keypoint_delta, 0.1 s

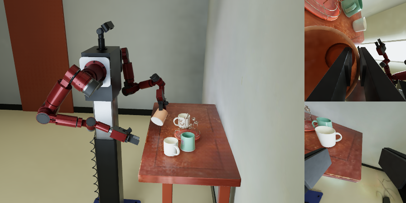R -88 733 1370, 92 37 -8, 4 -29 -96, 78. L 65 747 1867, -4 45 -89, -26 -87 -42, 10. Camera 904, 0 34 94, 100 0 0

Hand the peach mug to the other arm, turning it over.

L490517453531431486504417466
